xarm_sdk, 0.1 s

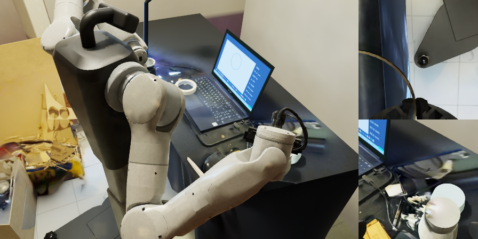R 251 -410 253, 76 29 -59, 37 -93 2, 82. L 294 243 10, 0 0 -100, -92 39 0, 2. Camera -342 -614 853, 53 51 -68, 69 -72 0
right.set_servo_cartesian([251.4, -410.1, 253.4, 178.0, -54.1, 23.5])
right.set_gripper_position(850)
left.set_servo_cartesian([293.6, 243.1, 10.1, -179.9, 0.1, -113.1])
left.set_gripper_position(17)

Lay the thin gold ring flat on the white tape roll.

left.set_servo_cartesian([294.3, 244.0, 42.8, -179.9, 0.1, -113.1])
left.set_gripper_position(0)
